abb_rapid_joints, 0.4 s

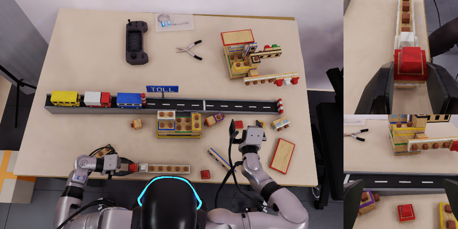R joints -41 -98 65 -25 91 -24 -27, 341 -246 144, 96 2 -26, 2 -100 0, 81. L joints 1 60 -1 -3 -30 -9 -77, 175 152 50, 4 -87 -49, -100 -6 2, 31. Camera 49 -6 985, 34 2 -94, 6 -100 0
T_ROB_R: MoveAbsJ [-41.1,-97.7,64.9,-25.1,90.7,-23.9,-27.4], vmax, fine, tool0;
T_ROB_R: g_MoveTo 80.9;
T_ROB_L: MoveAbsJ [1.1,60.1,-0.8,-3.0,-30.0,-8.8,-77.0], vmax, fine, tool0;
T_ROB_L: g_MoveTo 30.9;

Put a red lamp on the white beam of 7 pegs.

T_ROB_R: g_MoveTo 81.7;
T_ROB_L: MoveAbsJ [-0.4,60.1,-1.6,-2.3,-30.2,-9.0,-77.7], vmax, fine, tool0;
T_ROB_L: g_MoveTo 0.0;
